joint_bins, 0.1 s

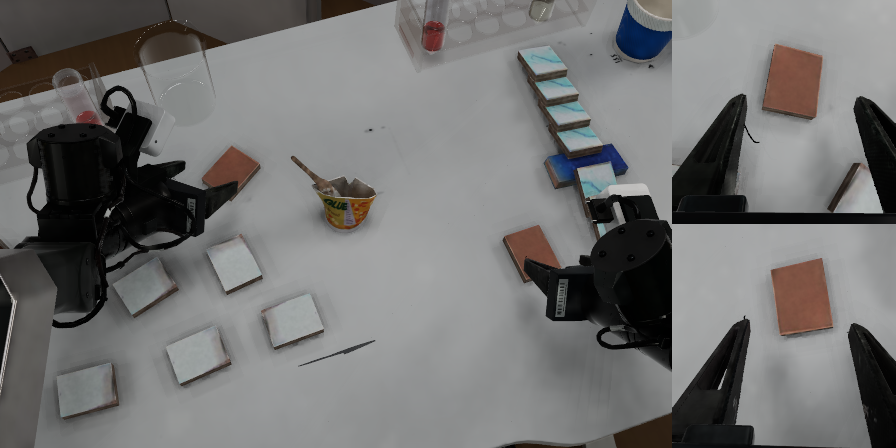R joints 29 101 -11 -41 -18 36, 276 -237 59, 69 4 -72, -16 -97 -20, 59. L joints -18 140 -77 -22 -29 7, 497 85 52, 48 -67 -57, -70 -69 21, 66. Camera 78 73 741, 42 -14 -90, -32 -95 0

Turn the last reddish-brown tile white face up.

129 129 129 126 127 124 162 128 128 129 125 128 132 177
